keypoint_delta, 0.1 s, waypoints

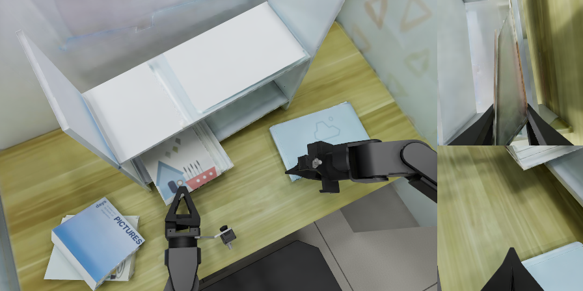R 161 620 152, -71 71 5, -3 -11 99, 0. L -76 603 101, -5 6 100, -12 99 -7, 33. Camera 704, 0 94 33, 100 0 0

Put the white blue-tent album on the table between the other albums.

R501500500500499500500499500 L537499465508468502500534498
